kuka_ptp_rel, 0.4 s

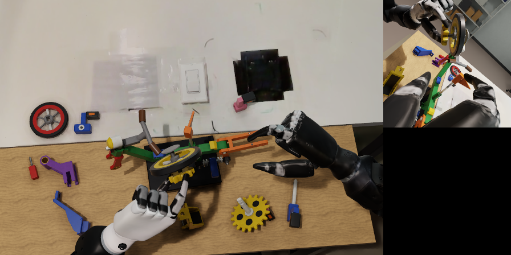R joints -44 -65 44 -24 17 -8 -13, 379 -124 320, 4 96 -29, 77 15 62, 44, tips 16 82 171, 14 139 190, 6 91 124, -8 97 116, -31 110 118. L joints -22 19 -24 -30 103 -4 25, 355 12 302, 80 -60 5, -36 -41 84, 42, tips -13 91 164, -12 153 170, -3 110 116, 11 112 111, 35 114 109. Camera 139 15 1118, 35 -4 -94, -12 -99 0

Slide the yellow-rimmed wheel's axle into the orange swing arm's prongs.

R: PTP_REL {A1 -3.50, A2 4.35, A3 2.21, A4 0.33, A5 0.65, A6 1.92, A7 2.57}
R: GRIP(40.0)
L: PTP_REL {A1 1.91, A2 0.66, A3 -1.84, A4 -0.10, A5 4.18, A6 1.02, A7 4.66}
L: GRIP(0.0)
